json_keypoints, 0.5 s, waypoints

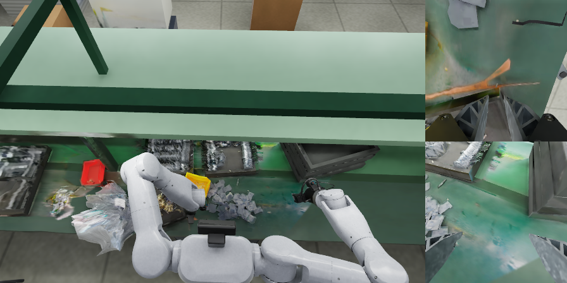R 346 -396 191, 50 22 -84, 39 -92 -2, 82. L 256 154 49, 0 17 -99, -99 -11 -2, 19. Camera -103 -2 1382, 52 3 -86, 4 -100 -1
{"right": {"points": [286.8, -423.4, 292.0, 326.5, -349.4, 192.3, 366.1, -443.5, 190.5]}, "left": {"points": [256.4, 133.8, 167.1, 237.0, 152.2, 48.5, 275.7, 156.4, 49.2]}}

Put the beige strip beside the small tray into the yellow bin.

{"left": {"points": [255.6, 123.7, 161.3, 235.6, 147.3, 43.8, 273.8, 150.2, 44.1]}}
